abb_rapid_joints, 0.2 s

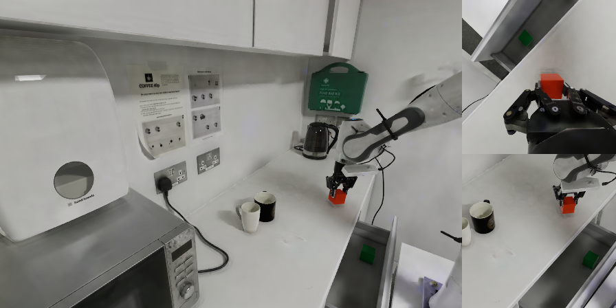R joints 4 -8 -29 -142 -4 136 21, 423 -189 54, 2 0 -100, 66 75 2, 50. Camera 238 785 585, 60 -72 -35, -77 -63 -1
MoveAbsJ [4.2,-8.0,-28.6,-142.2,-4.3,135.7,20.5], vmax, fine, tool0;
g_MoveTo 50.5;

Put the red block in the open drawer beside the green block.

MoveAbsJ [4.0,-9.6,-28.2,-141.6,-6.1,132.5,21.7], vmax, fine, tool0;
g_MoveTo 10.3;
